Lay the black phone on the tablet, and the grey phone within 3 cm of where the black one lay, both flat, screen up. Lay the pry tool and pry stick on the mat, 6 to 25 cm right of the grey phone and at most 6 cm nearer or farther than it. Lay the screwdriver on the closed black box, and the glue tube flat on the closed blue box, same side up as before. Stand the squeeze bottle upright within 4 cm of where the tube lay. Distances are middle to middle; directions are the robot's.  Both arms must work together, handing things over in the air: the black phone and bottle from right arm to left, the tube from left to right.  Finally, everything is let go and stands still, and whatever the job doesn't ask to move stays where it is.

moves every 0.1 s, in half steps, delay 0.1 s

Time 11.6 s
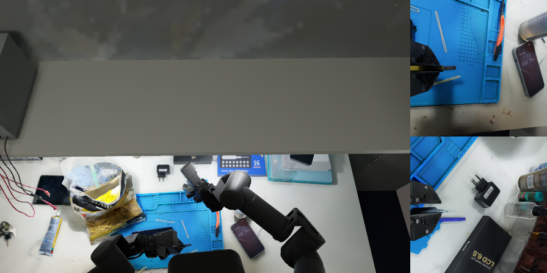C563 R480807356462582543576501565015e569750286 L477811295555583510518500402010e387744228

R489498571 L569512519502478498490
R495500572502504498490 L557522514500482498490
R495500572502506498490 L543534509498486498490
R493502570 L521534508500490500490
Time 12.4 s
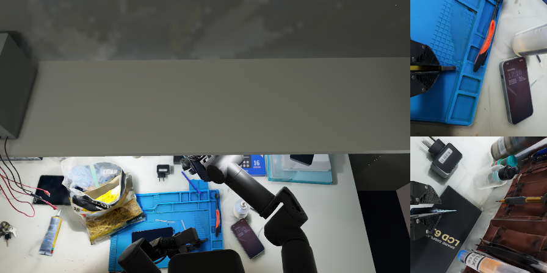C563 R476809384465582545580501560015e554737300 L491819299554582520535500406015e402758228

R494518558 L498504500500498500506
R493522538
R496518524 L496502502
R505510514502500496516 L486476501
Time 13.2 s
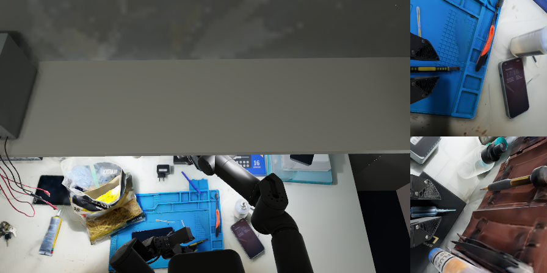C563 R473813394466582546581501559029e543726306 L486811298554582519534500406024e397754228

R506500504 L435476507500506500500
R507476490502502500500 L429484507500506502500
R508452477504500502500 L427486508502508502500
R493458455509498509500 L429488509502508502513
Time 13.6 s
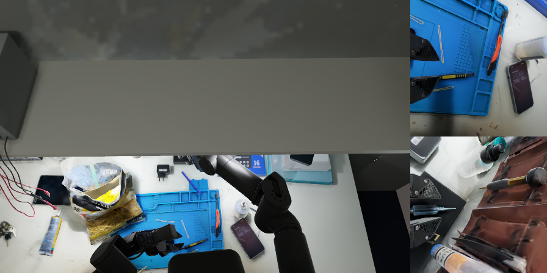C563 R474810393467581547581499559030e547727306 L474806299556581516528499404024e388745225

R482474440513498513500 L427492508500506502513
R476498422509492513500 L435494507500506502519
R478504420507488511500 L439494507500506502513
R480510420504482506500 L450494504500506502518
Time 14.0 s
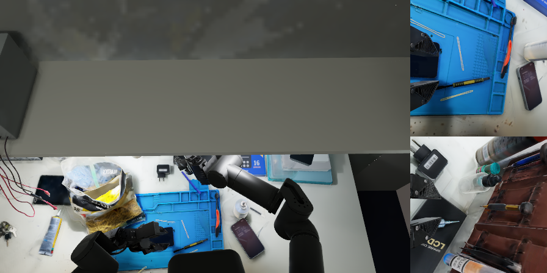C563 R471803383459574554579499561030e562733303 L461804300556582513523500403041e382737222

R482516420500478502500 L452496504500504502513
R486514423498476500511 L460496503500504500518
R486514421498474500511 L463498505500504500513
R488516423498472500516 L468498504500504502519
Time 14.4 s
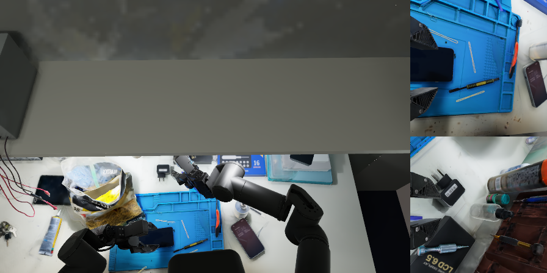C563 R468804369450572548569500572035e570735299 L452803301557582511519500402061e379732220

R486518421496472500512 L472498502500502502513
R488518423496472498516 L476496502500502500518
R488516423498472498511e517504491 L478498502500502500513
R488514423498472498516e515504491 L480498502502502500519
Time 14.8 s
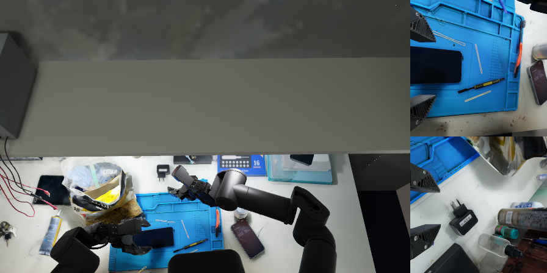C563 R465806356442572538555500583050e575735298 L448802301557582509517500401078e378729219

R488516419494472498511 L482498501500502500513
R488516421496472498516 L484498501500502500511
R490514425498472498511 L484498503500502500506
R490514423496472496516 L484498501
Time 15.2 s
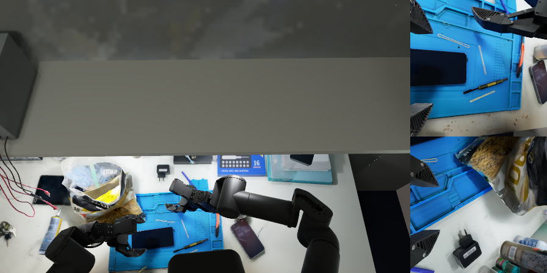C563 R462808340436573525535499594069e577735297 L444801302557582509515500401097e377728218

R490514425496472496512 L484498501500502502500
R489512433498474498516 L486498501
R491512437498478498511 L486498501
R494510443496480498509 L486498501500502500500
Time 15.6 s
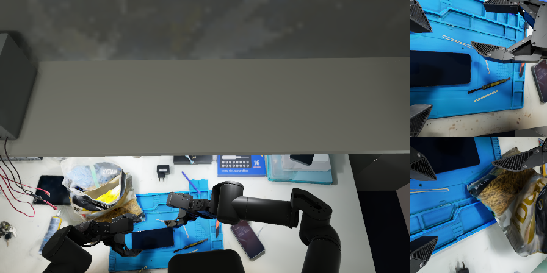C563 R459810327434575512517499598086e578734298 L441801302557582508514500401099e377727218

R494510447496482498505e498504498 L486498501
R493508455498484498500e496506498 L490500501
R492508451496484500500 L496500502
R495508458496486500500
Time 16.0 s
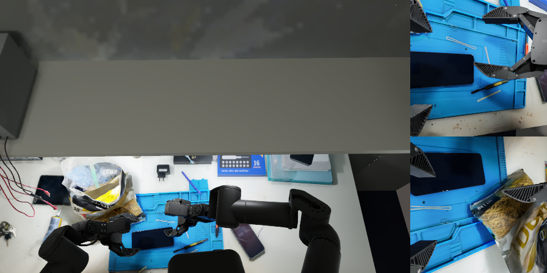C563 R458811320435575505507499600093e578734298 L439801302557582508513500401099e377727218

R497508464498488498500
R495508462498488498500
R493508457498486498500
R495508460498488498500
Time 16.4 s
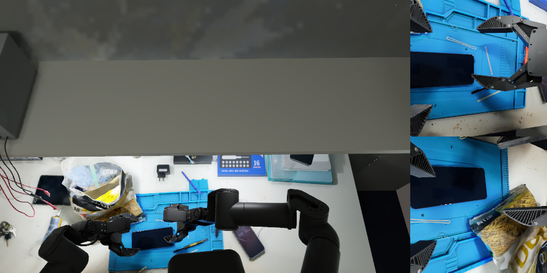C563 R457812313435576499497499600093e577733299 L439801302557582507513500401099e377727218

R497504466496490500500
R498506472496490500500
R500506478498492498500
R500506478498494498500
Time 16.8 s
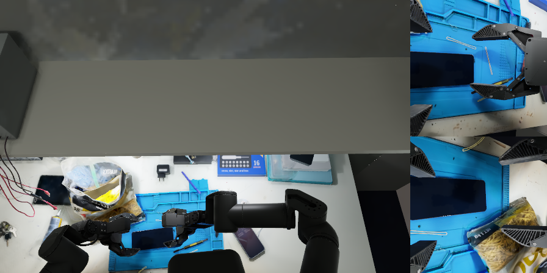C563 R456812309435576495491499600093e576733299 L439801302557582507513500401099e377727218

R498506476498494500500
R498506474498494500500
R500506476496494498500
R501504482496496498500
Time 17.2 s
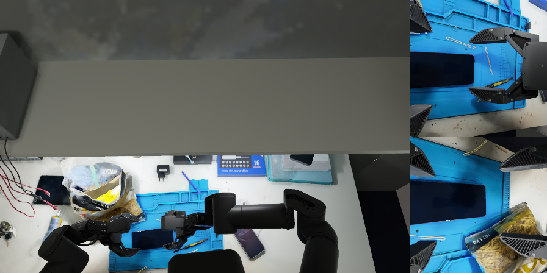C563 R456813307436576494488498599093e575733300 L439801302557582507513500401099e377727218

R501504490
R503504490
R503504490
R503504490
R502504494
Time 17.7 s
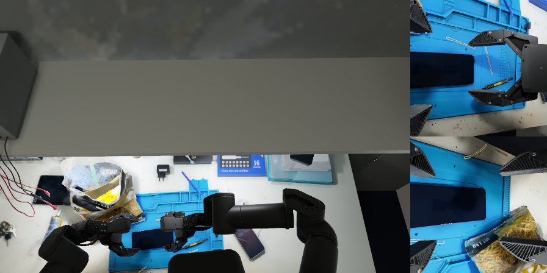C563 R456813305436577492487500599093e575733300 L439801302557582507513500401099e377727218

R500502496
hold
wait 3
R489522491
R477546482
